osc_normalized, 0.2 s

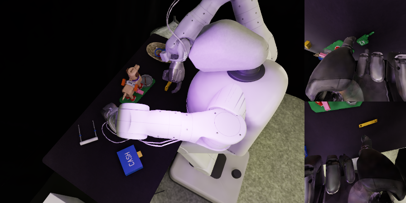R 309 -43 203, 40 5 -92, 54 -82 19, 85, tips -62 -46 201, -61 -149 200, -25 -77 96, -5 -81 91, 14 -87 80. L 521 212 26, 6 -20 -98, 99 9 4, 50, tips -47 66 199, -46 125 198, -22 72 103, -2 75 100, 16 82 87. Camera 62 534 1045, 27 -43 -86, -85 -53 0

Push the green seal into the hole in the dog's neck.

[0.000, 0.000, 0.000, 0.000, 0.000, 0.000, -0.86, 0.000, 0.000, 0.000, 0.000, 0.000, 0.000, 0.000, 0.000, 0.000, 0.000, 0.000, 0.000, 0.000, 0.000, 0.000, 0.001, -0.010, -0.033, 0.000, 0.000, 0.000, 0.18, 0.014, 0.034, -0.007, 0.009, -0.025, -0.005, 0.000, 0.000, 0.000, 0.000, 0.000, 0.000, 0.000, 0.000, 0.000]
